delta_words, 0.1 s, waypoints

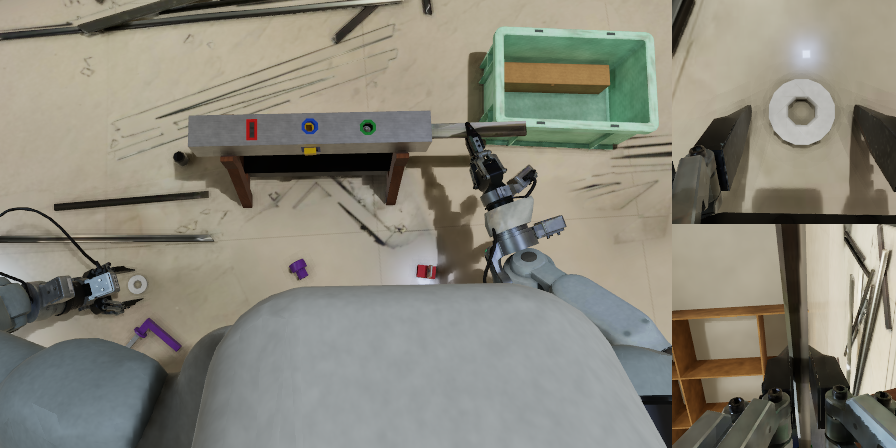R 245 939 333, -34 1 94, 0 100 -1, 10. L -448 1185 54, 48 86 17, 34 0 -94, 67. Camera 1196, 0 99 16, 100 0 0

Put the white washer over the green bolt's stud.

R up 11 away 2 tipnear 1 tipleft 3 close 10 L left 1 up 1 tipaway 0 close 1
